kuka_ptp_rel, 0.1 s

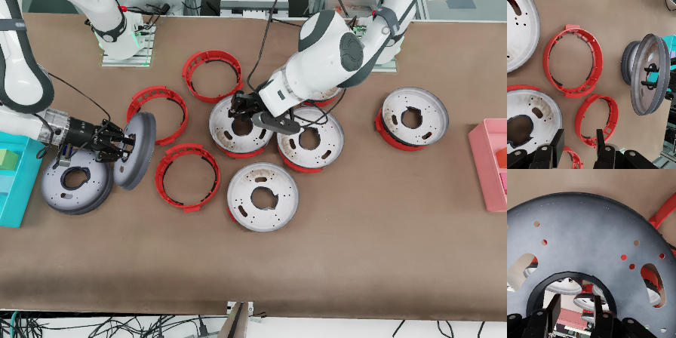R joints 13 9 -11 -126 60 119 39, 535 -337 225, 1 75 -66, -97 -16 -19, 40. L joints -21 16 -22 -104 -39 136 -21, 479 -19 334, -5 -63 -77, 7 -78 63, 39. Camera 881 24 1056, -33 0 -95, -1 100 0

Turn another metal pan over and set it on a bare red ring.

R: PTP_REL {A1 0.32, A2 0.71, A3 1.34, A4 -0.51, A5 5.45, A6 -1.63, A7 -6.60}
R: GRIP(80.3)
L: PTP_REL {A1 2.62, A2 1.55, A3 -0.02, A4 1.80, A5 -5.72, A6 -3.69, A7 1.42}
L: GRIP(38.1)
